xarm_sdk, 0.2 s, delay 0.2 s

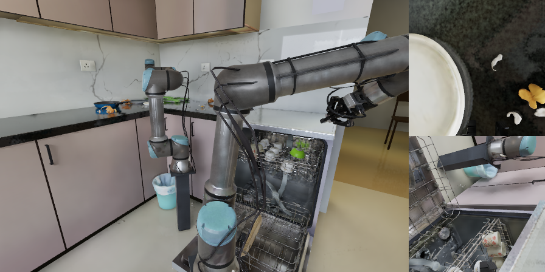R 487 -237 941, -14 76 -63, -11 62 77, 0. L -164 934 922, -4 37 -93, -5 -93 -37, 21. Camera -158 -838 1115, 24 92 -30, 97 -26 0
right.set_servo_cartesian([487.1, -236.8, 940.9, 129.4, 0.1, -169.8])
right.set_gripper_position(0)
left.set_servo_cartesian([-164.2, 933.9, 921.9, -158.4, 3.2, -2.1])
left.set_gripper_position(208)

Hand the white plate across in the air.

right.set_servo_cartesian([487.1, -236.9, 940.7, 129.4, 0.1, -169.8])
left.set_servo_cartesian([-179.3, 973.1, 900.9, -155.2, -0.1, -5.2])
left.set_gripper_position(209)
